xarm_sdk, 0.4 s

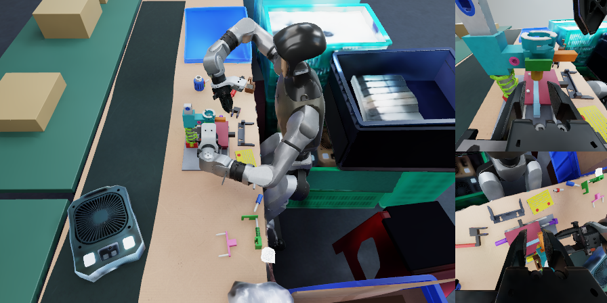R 214 -52 186, -30 33 -89, 36 91 22, 23. L 290 5 126, -1 -96 -29, -100 2 -5, 34. Camera 260 737 948, -3 -61 -79, -100 5 0
right.set_servo_cartesian([214.4, -52.3, 186.5, 166.2, -22.9, 163.7])
right.set_gripper_position(241)
left.set_servo_cartesian([290.2, 4.8, 126.3, -170.6, -72.9, -100.3])
left.set_gripper_position(357)

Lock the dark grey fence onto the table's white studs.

right.set_servo_cartesian([190.7, -61.9, 153.5, 160.7, -37.3, 153.9])
right.set_gripper_position(250)
left.set_servo_cartesian([290.0, 4.9, 126.1, -170.7, -72.8, -100.2])
left.set_gripper_position(362)
